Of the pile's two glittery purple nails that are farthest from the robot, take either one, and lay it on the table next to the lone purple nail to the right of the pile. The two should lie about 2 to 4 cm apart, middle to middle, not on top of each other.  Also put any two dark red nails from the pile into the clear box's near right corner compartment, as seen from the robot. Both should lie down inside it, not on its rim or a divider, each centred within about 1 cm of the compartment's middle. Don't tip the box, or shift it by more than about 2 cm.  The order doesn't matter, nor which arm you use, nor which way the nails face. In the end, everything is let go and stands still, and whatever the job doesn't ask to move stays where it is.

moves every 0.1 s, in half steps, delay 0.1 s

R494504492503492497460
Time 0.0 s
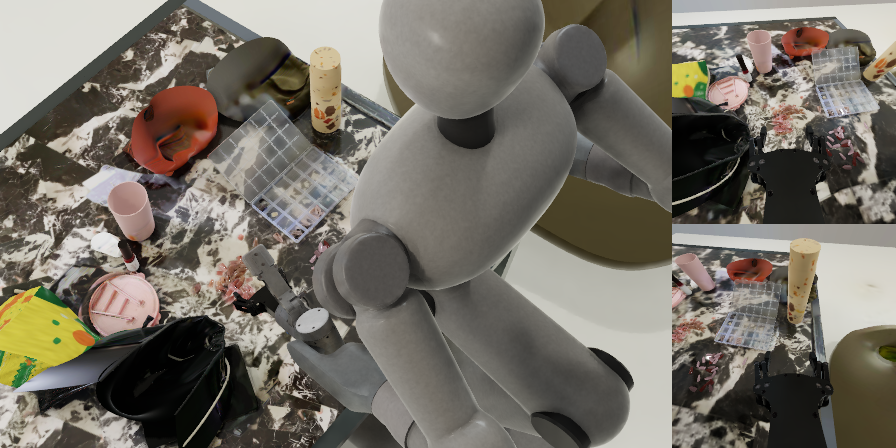C562 R532880499431558544553499584070e638810430 L461883415451560563578498563070e542811320

R485510484504482491460
R469518468509464481460
R455524458514452475461
R448526452515444473473
R444526450515442473490
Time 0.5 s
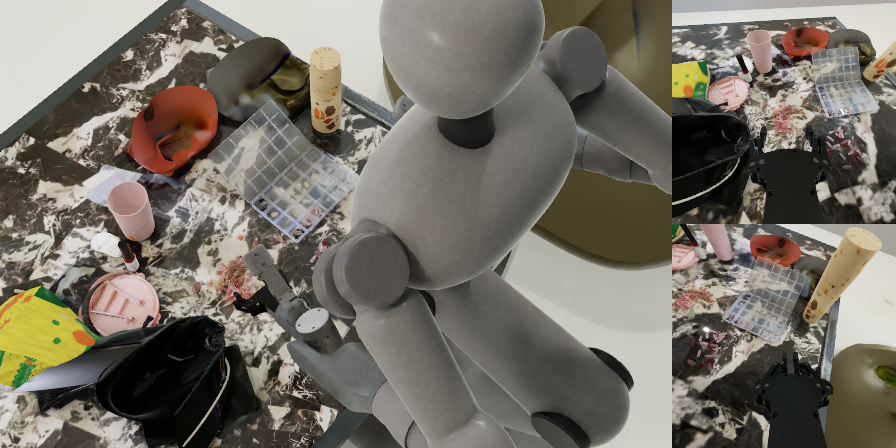C562 R526886491431567529526486595005e639814443 L461883415451560563578498563070e542811320

R443524453517442473500
R443524453517442473500
R443524455517442473500
R443524455517440473500
R440522459519440474500
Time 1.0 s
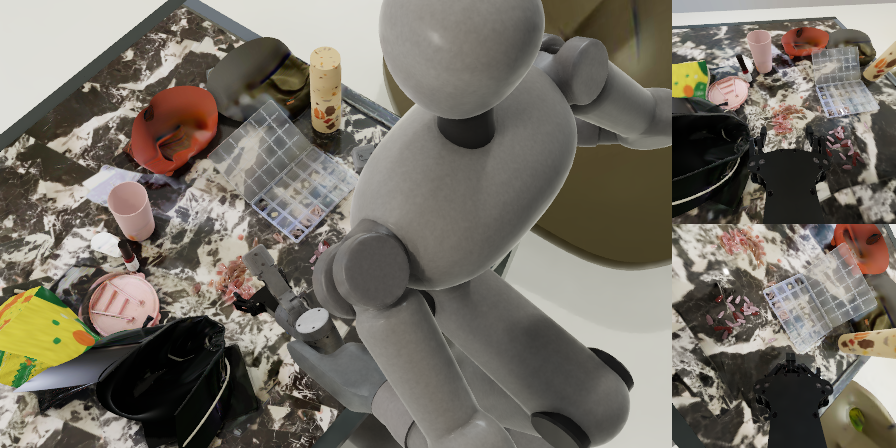C562 R514894476444583504468474591000e628824471 L461883415451560563578498563070e542811320

R439522461519442474500
R438522460519442474500
R436522460519442474500
R439528463517442473500
R442534466517442473500
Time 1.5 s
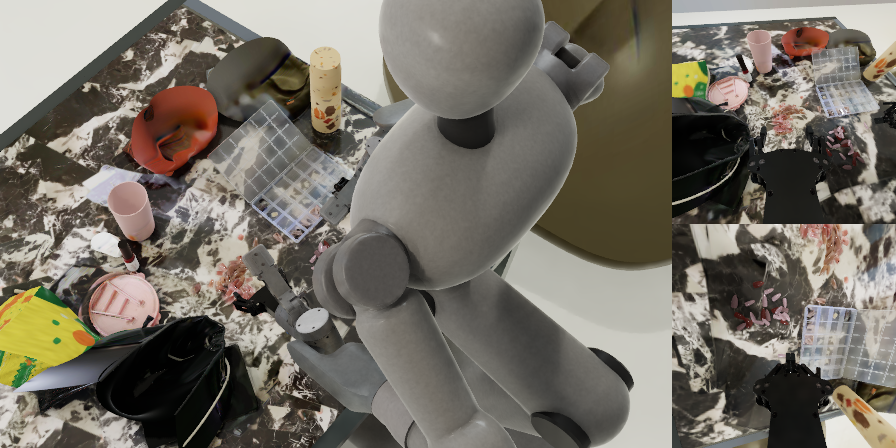C562 R502903464471595493420480556000e596831493 L461883415451560563578498563070e542811320

R451542474518446476500
R458546478516448477500
R473542483513458479500e391478499
R478536489512466484500e406474496
R482522500509476490500
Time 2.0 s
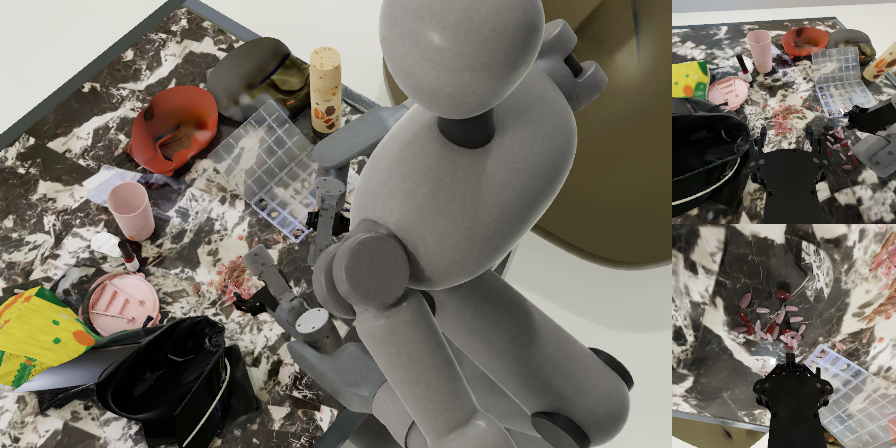C562 R494915456496600497401496514000e565829495 L461883415451560563578498563070e542811320

R488512499505486495500
R494506499503494497500
Re486492505
Re492492506
R497498503
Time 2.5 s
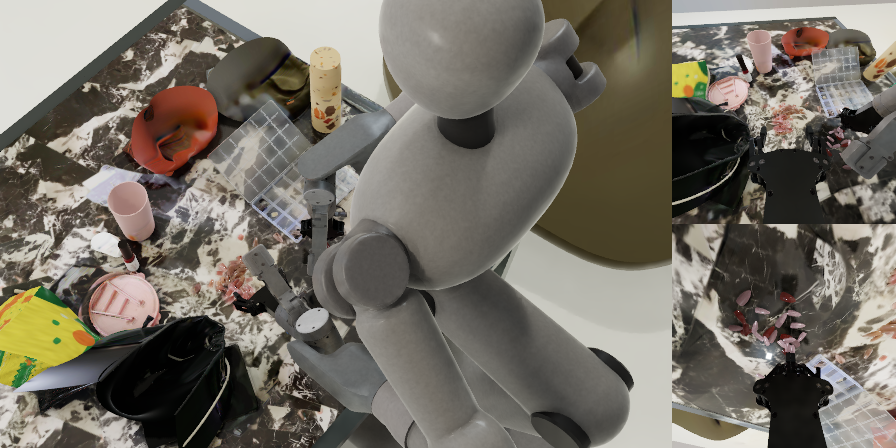C562 R492917456501600500400501505000e557827494 L461883415451560563578498563070e542811320

hold
hold
R493506494500496502500
R488514489500492502500
R492514490500494500500
R499512496e481488504
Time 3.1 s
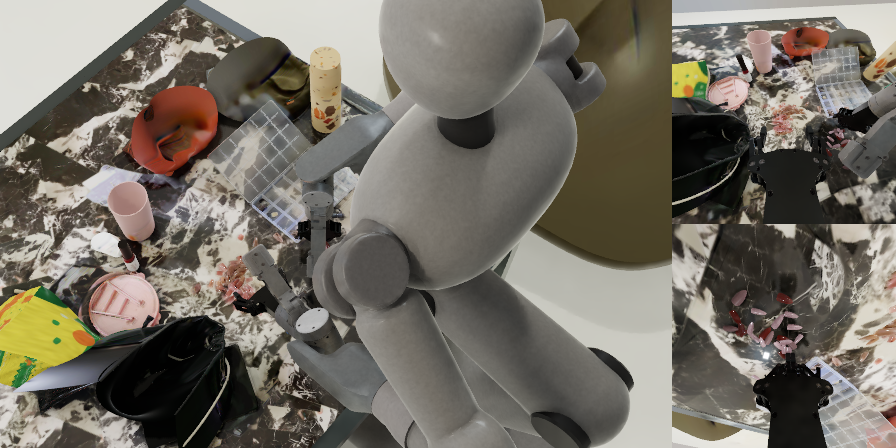C562 R491919455500600500400500501000e555826493 L461883415451560563578498563070e542811320

R500508498e481484510
R496504507
R492502506
R488500507
R484500508
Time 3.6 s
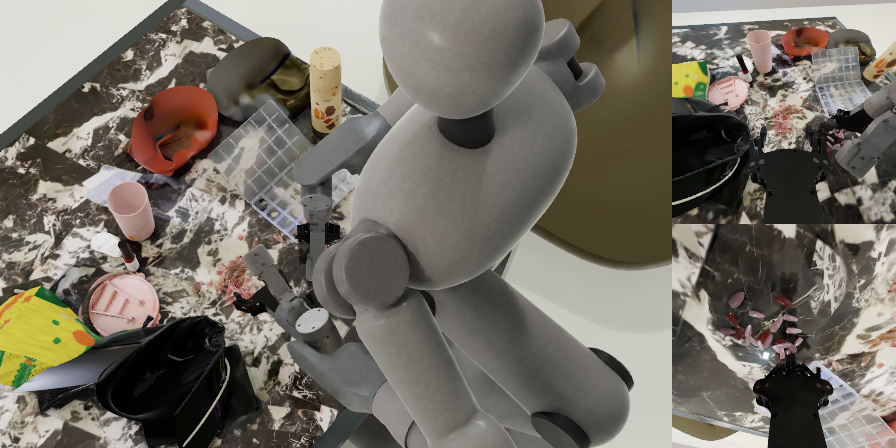C562 R490920455500600500400500501000e552825494 L461883415451560563578498563070e542811320

R482500508e478484505
R490500508e480482507
R494496509
R499492504515500499500
R500486502529500501500
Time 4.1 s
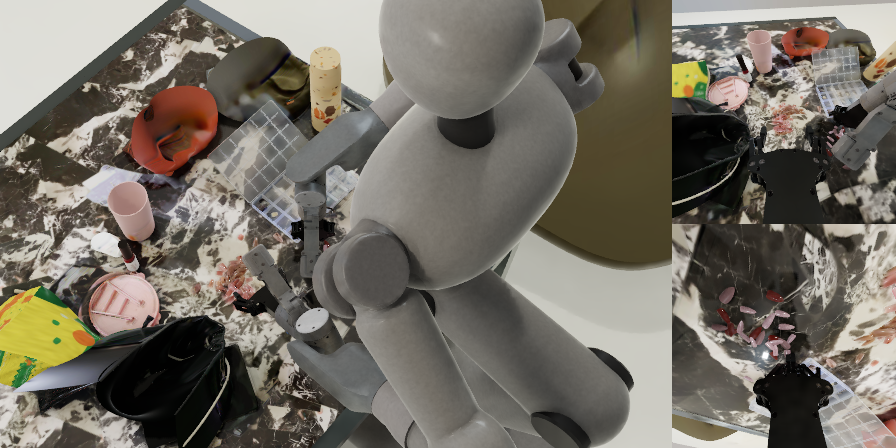C562 R488920457500600502400500501000e549822495 L461883415451560563578498563070e542811320

R501486494518498500500
R506490493e482480508
R503496503500500500515e489482512
R496496507502498500515
R500500502500500500513
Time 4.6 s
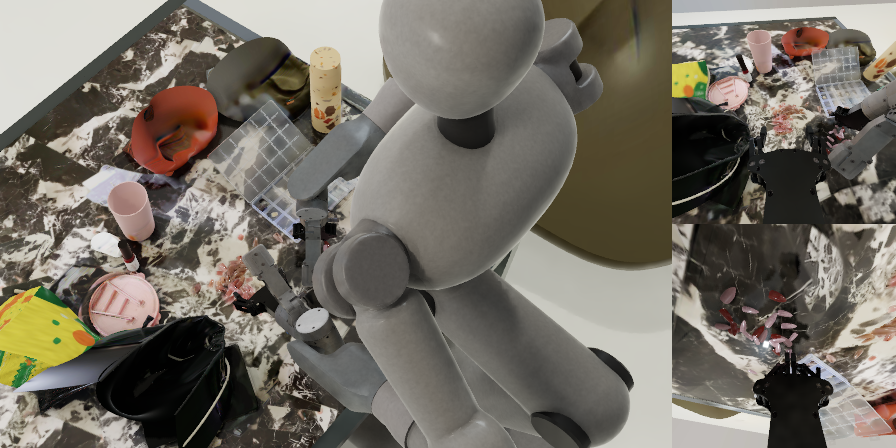C562 R488917456500599512400500501007e544819494 L461883415451560563578498563070e542811320

hold
hold
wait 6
R502500507500494500500
R505502512500488500500
R503504511502492500500
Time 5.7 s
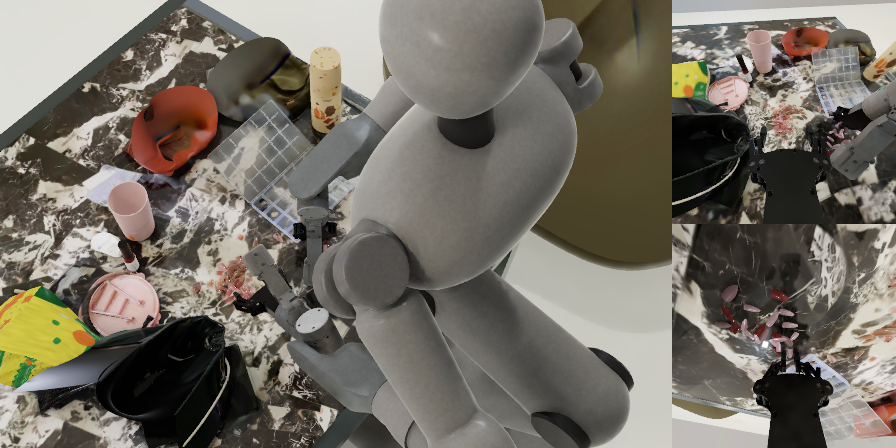C562 R489917457500599512400500499015e544819494 L461883415451560563578498563070e542811320

R499502506
R498504501e489490502
R498508501e487490501
R497506505
R498506501
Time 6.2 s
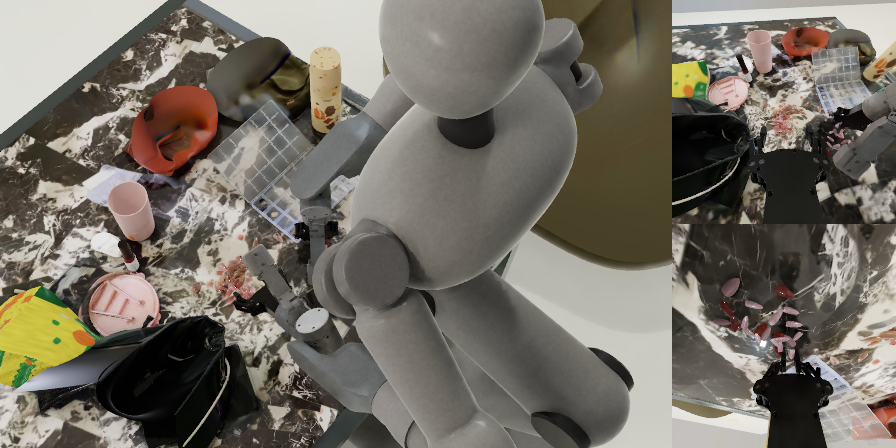C562 R489919458500599512400500496015e543817495 L461883415451560563578498563070e542811320

R498506501
R500500500
R500500500
R500492500
R500490500
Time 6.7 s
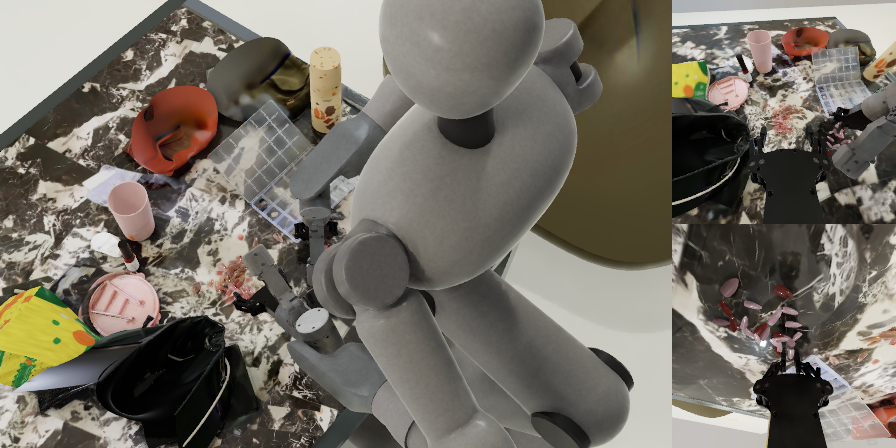C562 R489919458499599512400500496015e543817495 L461883415451560563578498563070e542811320

R500494502
R499498504
hold
R499502504
R499506506
R499504506
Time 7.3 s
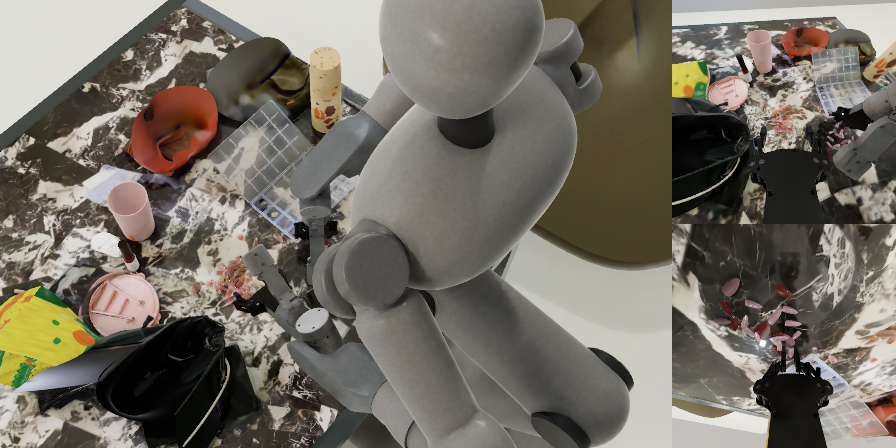C562 R489918458499599512400500496015e543817495 L461883415451560563578498563070e542811320

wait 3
R499496496
R500492492
R499494494
R499496498
R498502501
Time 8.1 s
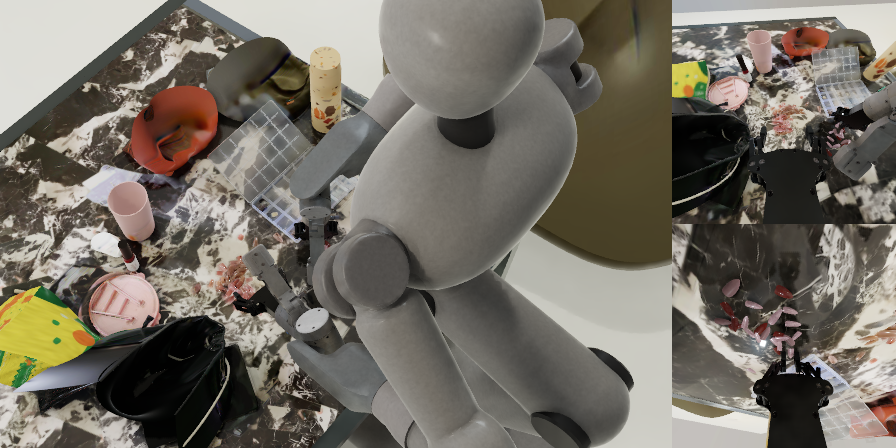C562 R489918457499599512400500496015e543817495 L461883415451560563578498563070e542811320

R498506501
R498504500e492494500
Re492492500
R497498503500500500493
R498500501500502500493
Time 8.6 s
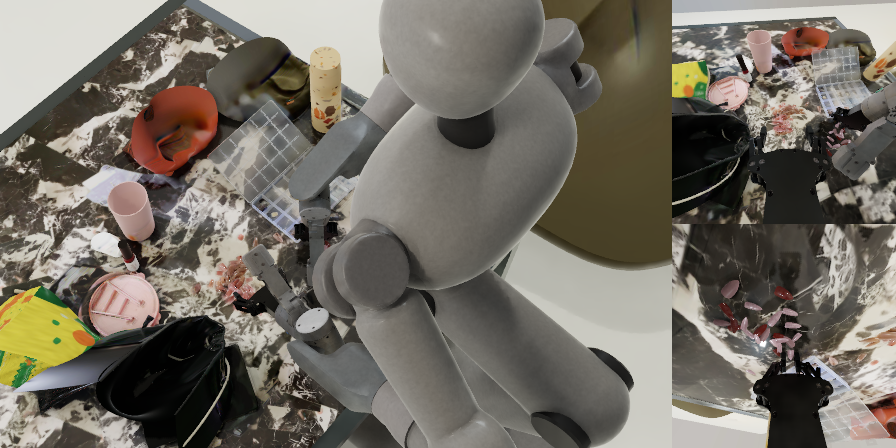C562 R489919457500599512400500496014e542816495 L461883415451560563578498563070e542811320

hold
hold
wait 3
R500490500
R500482500
R500472502
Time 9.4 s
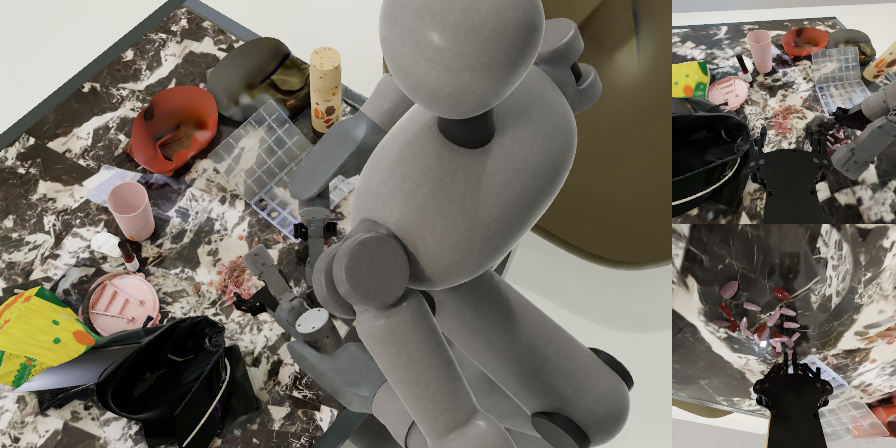C562 R489918457499599512400500496007e542816495 L461883415451560563578498563070e542811320

R499466504
R499478504
R500492502e494488507
Re495490505
R499498504
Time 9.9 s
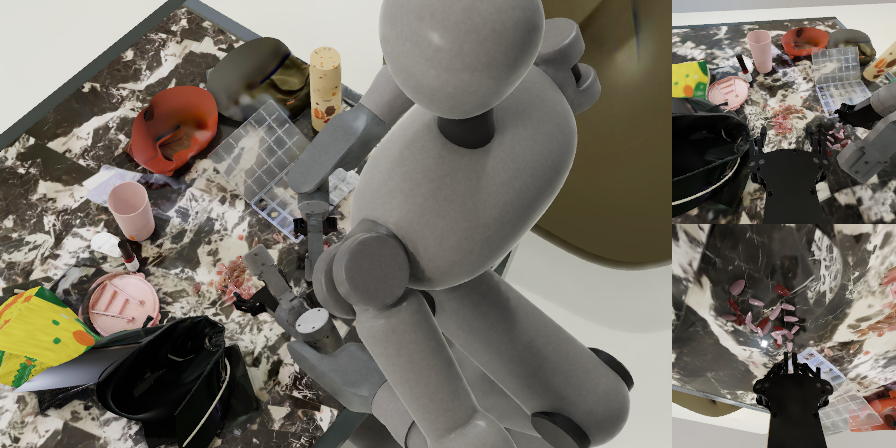C562 R489913457500599512400500497007e541813498 L461883415451560563578498563070e542811320

hold
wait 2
R503512503500498500509
R505522505500496500509
R507526504500498498506
R506524501
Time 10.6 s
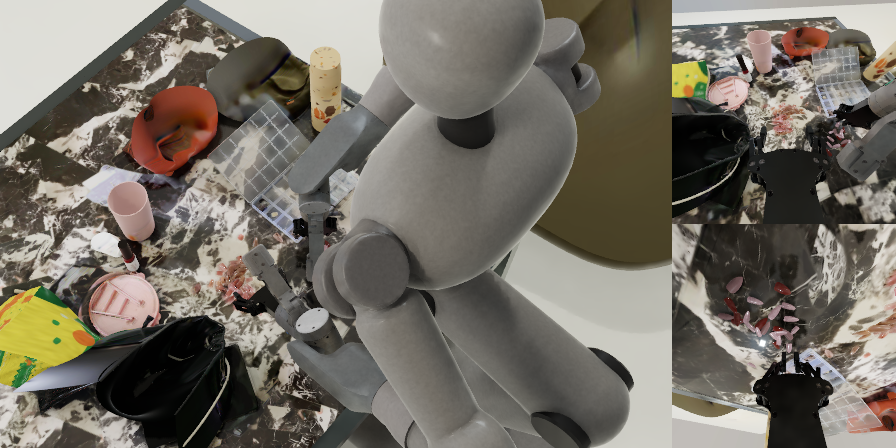C562 R489915458499599512400500495014e541813497 L461883415451560563578498563070e542811320

R502516499
R502512499
R502508499
R502508499
R502506500
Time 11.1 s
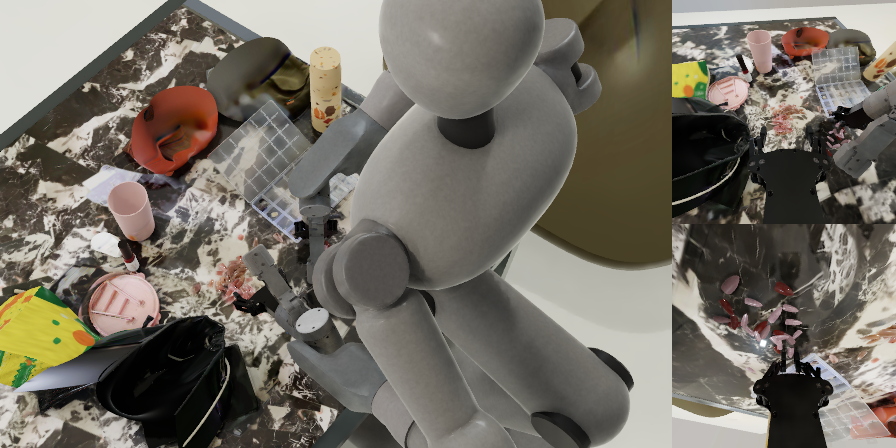C562 R489918458500599512400500496014e541815496 L461883415451560563578498563070e542811320

R502506499
R502504499
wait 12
R502504499
R502506499
R502506500
R502506499
R502506499500500500493
R502506500500500500493
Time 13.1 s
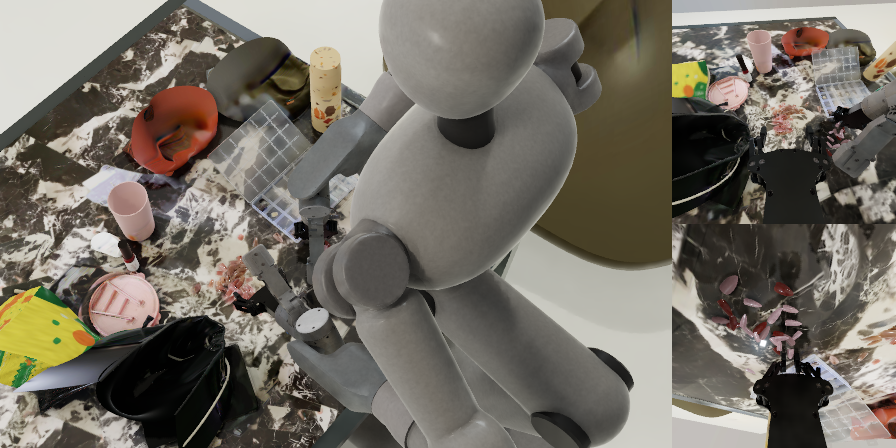C562 R489919458500599512400500496013e541815496 L461883415451560563578498563070e542811320

R502506500
R502502500
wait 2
R502494500
R502484500
R501472502
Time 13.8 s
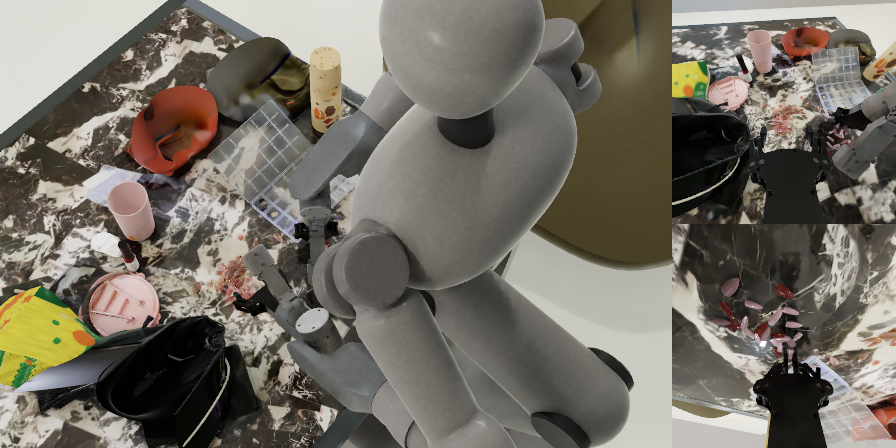C562 R489919458500599512400500495007e541815496 L461883415451560563578498563070e542811320

R499464504
R497476503
R495490503
R499498504
hold
